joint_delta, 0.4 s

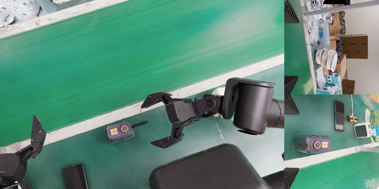R joints -10 -49 35 -153 -28 62 33, 246 23 110, 5 74 -67, 100 -7 0, 108. L joints 32 12 53 -156 35 50 -32, 374 343 255, 93 -24 -27, -25 -97 -2, 108. Camera 150 63 973, 22 -8 -97, -32 -95 0

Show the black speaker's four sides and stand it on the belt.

R491509516511509499498500
